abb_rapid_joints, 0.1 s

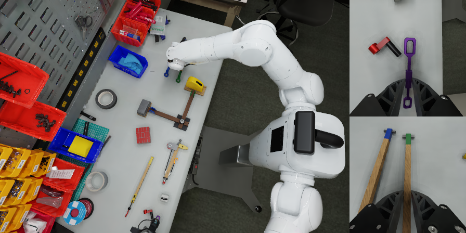R joints 36 -81 -91 -74 -121 -17 -57, 479 -411 29, -5 -48 -88, -100 9 1, 11. L joints -39 -40 67 -68 -28 -18 -70, 448 469 40, 1 6 -100, -97 25 1, 11. Camera 406 179 966, 6 -26 -96, -98 -22 0
T_ROB_R: MoveAbsJ [36.4,-80.7,-91.0,-74.4,-120.7,-17.0,-56.7], vmax, fine, tool0;
T_ROB_R: g_MoveTo 10.8;
T_ROB_L: MoveAbsJ [-39.5,-40.2,67.2,-67.5,-28.3,-18.1,-69.7], vmax, fine, tool0;
T_ROB_L: g_MoveTo 10.7;

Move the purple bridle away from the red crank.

T_ROB_R: g_MoveTo 0.0;
T_ROB_L: MoveAbsJ [-42.6,-37.8,68.9,-71.5,-26.2,-16.2,-68.8], vmax, fine, tool0;
T_ROB_L: g_MoveTo 0.0;
